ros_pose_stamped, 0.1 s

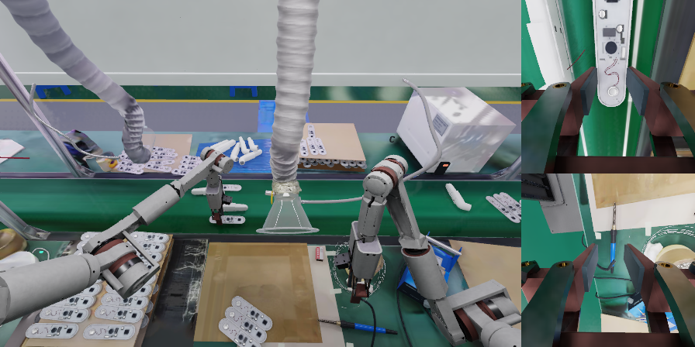R 345 -221 185, -20 -7 -98, 97 -12 -19, 32. L 676 164 22, 0 0 -100, -100 2 0, 33. Base. Camera 112 1 812, 72 1 -70, 1 -100 0
right_pose: {position: {x: 0.3449, y: -0.2214, z: 0.1855}, orientation: {x: -0.741, y: -0.663, z: 0.099, w: 0.043}}
right_gripper: {position: 0.0318}
left_pose: {position: {x: 0.6759, y: 0.1637, z: 0.0222}, orientation: {x: -0.702, y: 0.713, z: 0.001, w: 0.001}}
left_gripper: {position: 0.0333}
base: {forward: 0.0000, left: 0.0000, turn_left: 0.000}

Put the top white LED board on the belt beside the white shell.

right_pose: {position: {x: 0.3446, y: -0.2212, z: 0.1855}, orientation: {x: -0.740, y: -0.663, z: 0.099, w: 0.043}}
right_gripper: {position: 0.0332}
left_pose: {position: {x: 0.6775, y: 0.1625, z: 0.0119}, orientation: {x: -0.701, y: 0.713, z: -0.002, w: 0.001}}
left_gripper: {position: 0.0000}
base: {forward: -0.0001, left: -0.0001, turn_left: 0.000}
